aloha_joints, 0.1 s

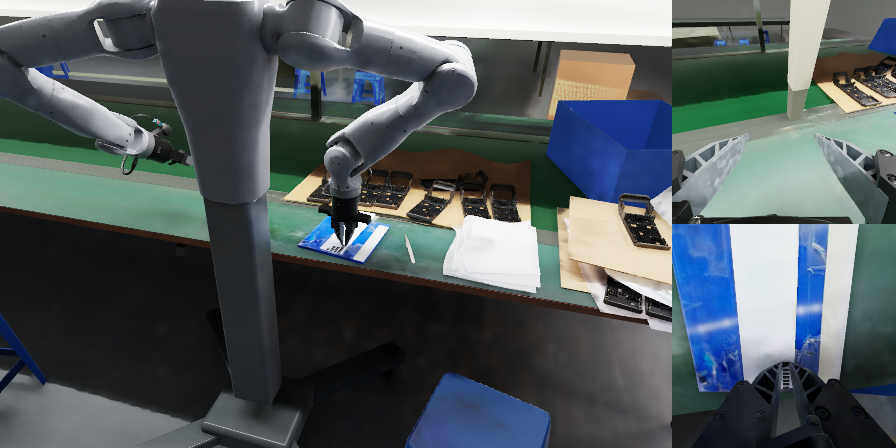R joints -37 -25 -32 -120 122 -2 -49, 137 -222 24, 0 0 -100, -17 -99 0, 8. L joints 165 -36 -106 -120 -43 -7 4, 248 304 146, 78 -21 -59, -26 -97 0, 83. Camera -923 -519 723, 83 25 -50, 29 -96 0
[2.884, -0.633, -1.851, -2.099, -0.747, -0.122, 0.078, 1.00, -0.653, -0.430, -0.562, -2.086, 2.127, -0.042, -0.857, 0.09]

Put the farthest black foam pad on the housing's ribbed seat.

[2.884, -0.633, -1.851, -2.099, -0.747, -0.122, 0.078, 1.00, -0.632, -0.400, -0.558, -2.128, 2.129, -0.028, -0.881, 0.06]
